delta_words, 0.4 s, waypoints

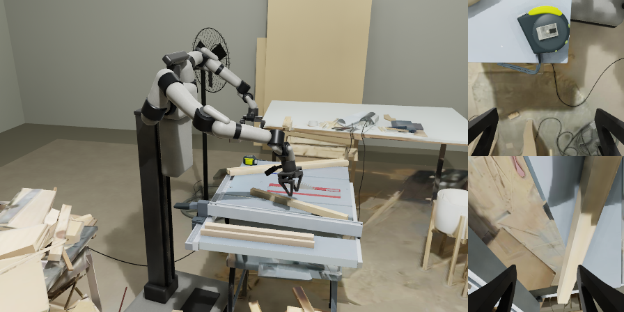R 243 725 1567, 19 97 -13, 55 1 84, 55. L 101 665 2203, -3 99 -17, -98 0 21, 89. Camera 819, 0 34 94, 100 0 0

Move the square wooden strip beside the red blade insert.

R right 24 down 5 away 39 tipaway 1 cw 2 open 2 L right 0 tipaway 0 open 1
